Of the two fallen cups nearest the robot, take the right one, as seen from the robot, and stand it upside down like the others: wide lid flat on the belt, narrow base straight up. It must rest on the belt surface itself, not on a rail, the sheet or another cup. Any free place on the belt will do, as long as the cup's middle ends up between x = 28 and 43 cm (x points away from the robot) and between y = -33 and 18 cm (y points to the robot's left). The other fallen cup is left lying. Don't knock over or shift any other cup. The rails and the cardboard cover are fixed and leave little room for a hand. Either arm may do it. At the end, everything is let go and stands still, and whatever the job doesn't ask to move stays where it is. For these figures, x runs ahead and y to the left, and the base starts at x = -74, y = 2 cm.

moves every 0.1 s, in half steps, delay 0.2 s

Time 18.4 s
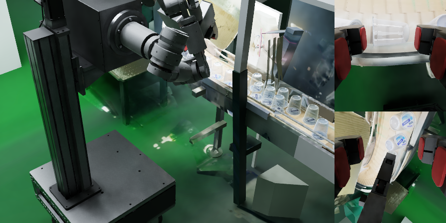C538 R555737681523577559454562437106e539716595 L542769730543587524550499413099e441711724 E500541

L515526507501500498507e495496519
L511524506
L506518505
L505510504
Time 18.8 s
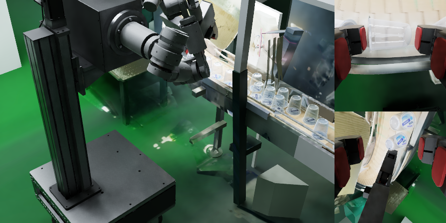C538 R555737681523577559454562437106e539716595 L544775731543587524550499413095e440711726 E500541

L502500501500500500460
L497492497500500500460
L489478494500500500460
L485468493500500500460
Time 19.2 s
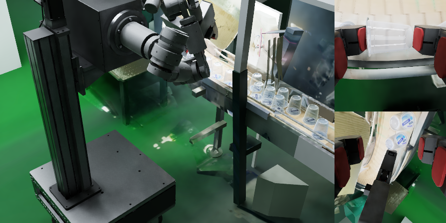C538 R555737681523577559454562437106e539716595 L545777732543587525550500413066e440711726 E500541

L480460489499500502460
L477450487500500500460e507480511
L479454488500500500460e505482512
L479460491
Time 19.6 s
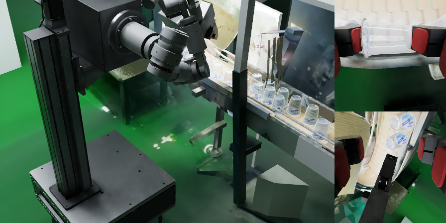C538 R555737681523577559454562437106e539716595 L541770730543587524550500413055e441710726 E500541

L489478494
L498496499
hold
hold
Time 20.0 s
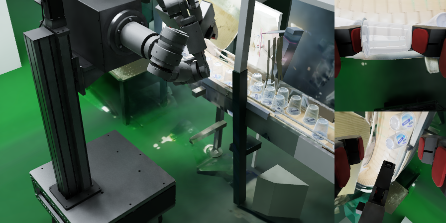C538 R555737681523577559454562437106e539716595 L538764729542587525550500413055e442707727 E500541

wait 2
R494496511500498503500 L498490499498500496490
R488492518501498506500 L497484497497498495490
R478482533501496511500 L494472495492494494490
R466474547503494515500e532462508 L493460496490492490490
R460470558505492519500e539456506 L492452494487492487490e489498522
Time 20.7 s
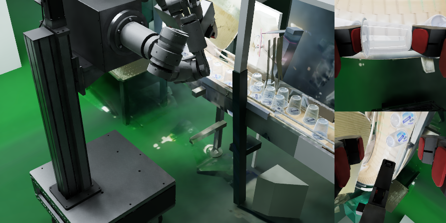C538 R554736684521578559453561436106e539714597 L538761727545587523551496414055e441708728 E500541

R459470559503492521500 L491446492486490486490e490496525
R456468560503492521500 L488448493487492487490
R456466563505492519500e521458509 L489450494489492485490
R464474553504494517500e528462500 L492456494489492488490
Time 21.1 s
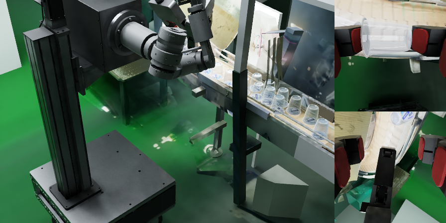C538 R545730696506578562447555435106e544706599 L536751726551584518555484418055e440708731 E500541

R472480544504496514500 L494464498492492491490e497490516
R481500536501496508500 L495480496497496495490e496488520
R492518532e514494493 L498492499
R495532535e514502486
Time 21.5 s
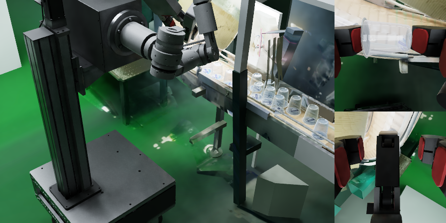C538 R538725707495576564444551435106e547700601 L534743725557581515558473423055e439708733 E500541

R499542536
R497544539
R497548539 Le494492516
R496542536e502506494 Le495490519
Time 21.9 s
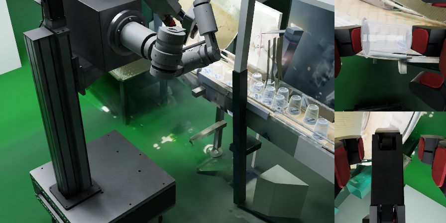C538 R537732714493577564444550434106e548701600 L535742725558580515558473423055e439707734 E500541

R496538533e506502492
R497528523500500500460
R497518516500500500460
R501508508500500500460
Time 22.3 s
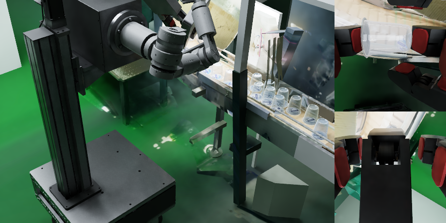C538 R536741721493576564444550434084e547702599 L534742725557580515558473423055e438706736 E500541

R500502503500500500460
R500500500500500500460
R500500500500500500474
R500498500500500500479
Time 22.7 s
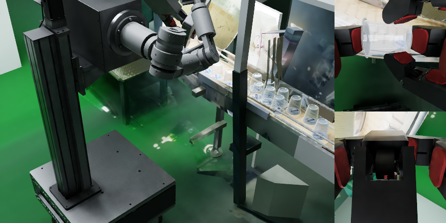C538 R537744722494577563444550434034e546703599 L535741724558580514557472423055e438706736 E500541

R500498500500500500479
R500500500500500500479 L499498502498500499540
L497498500498500499540
L497498500500500500540
L497496500500500500520
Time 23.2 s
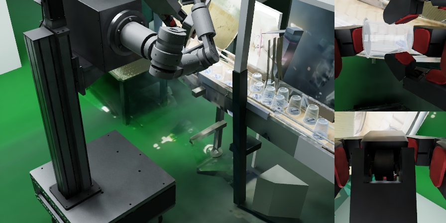C538 R537743723494577564444550434031e546703599 L535741724558580514557472423072e438705736 E500541

Re516492493 L493488496500500500533
Re518490491 L488482495500500500505
L479470493e505476509
L472460493e508470512
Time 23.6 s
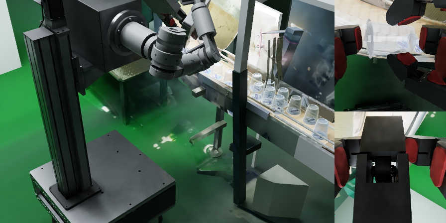C538 R536743723493577564444550434031e547702599 L533740725558580515558473423106e439704736 E500541

L468458497
L466458500500498500500
L466468516500492500500
L467480530502490501500e494470529
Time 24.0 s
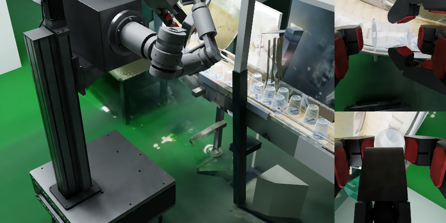C538 R536743723493577564444550434031e548702599 L527732724558580516558473423106e440699738 E500541

Re514494493 L469494547503486503500e485474540
Re514492493 L469504560503484503500
R499502502499496494490 L468508567503482503500
R500502503499492489490 L464508572503480503500
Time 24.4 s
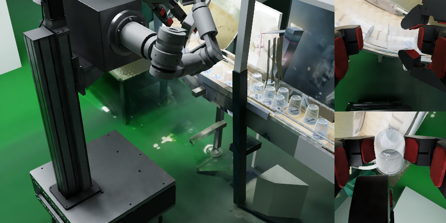C538 R536743723493577564444550434031e549701598 L521729731555581522565475428106e440694742 E500541

R503504505497482479490 L464508572503478503500
R504508508493474471490 L464508572503480503500e480492528
R502510510491468461490 L468508567503482503500e479490529
R501510511491462454490 L470508561503482503500
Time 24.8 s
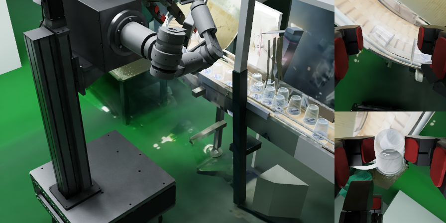C538 R537744723497579562457555428031e548698600 L514731746549581532576478438106e437694746 E500541

R505512512489456447490 L478506549503486503500
R504514514489454444490 L481504539502490501500
R506514515489452441490 L489502522500494500500
R506514515486452439490e491448508 L496500507e480482509
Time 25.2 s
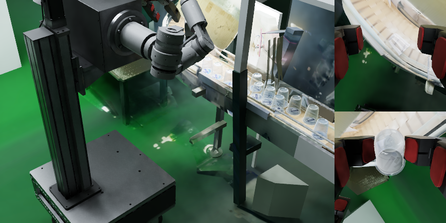C538 R537747726508582556502556417031e541694606 L508733758543582539583481447106e433694750 E500541

R506510515486454442490 L499496502
R507514514487454443490
R513522513486458447490
R516526516487460450490
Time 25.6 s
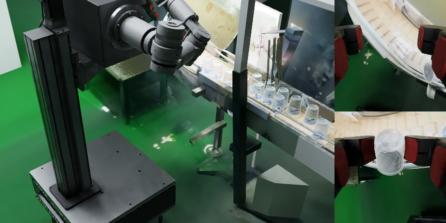C538 R538750729524580555553537424030e537688608 L507732761542581540584482449106e430692752 E500541

R520532517490466458490
R526536516492472465490
R528538513493480476490e493534489
R530544511496488483490e489540488
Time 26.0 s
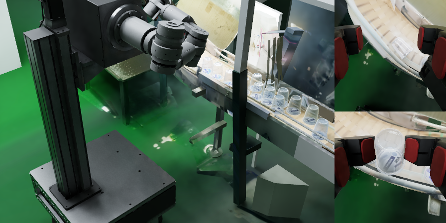C538 R541755733535574558581508441030e536688609 L507732761542581540584481449106e430692752 E500541

R530544514499496494490
R530544514
R527540514
R527540514
